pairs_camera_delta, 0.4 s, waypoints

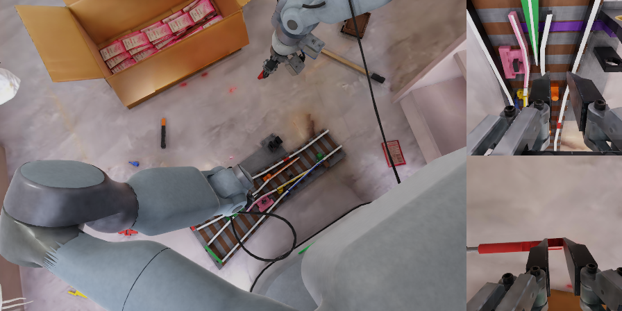R 104 -255 1063, -20 27 94, -54 77 -34, 15. L 36 105 992, 19 11 98, -59 -78 20, 16. Camera 1089, 0 -25 -97

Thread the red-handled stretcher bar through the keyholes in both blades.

R: position x=+7 y=+11 z=-35 rotation rx=-7.5 ry=+5.7 rz=+16.0 grip=-15 | L: position x=+0 y=+0 z=+0 grip=+1
